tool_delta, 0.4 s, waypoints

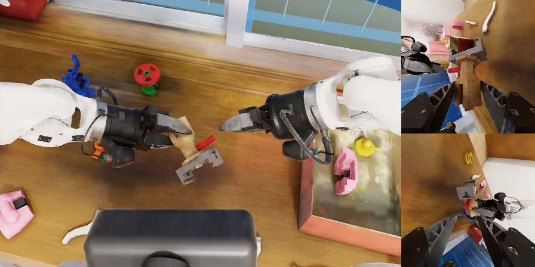R 57 610 360, -79 60 11, -60 -71 -36, 45. L -47 661 366, 87 49 6, -49 87 -1, 46. Camera 854, -1 87 49, 100 1 0

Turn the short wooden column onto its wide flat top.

R506514507498504490499 L496484499502504511454
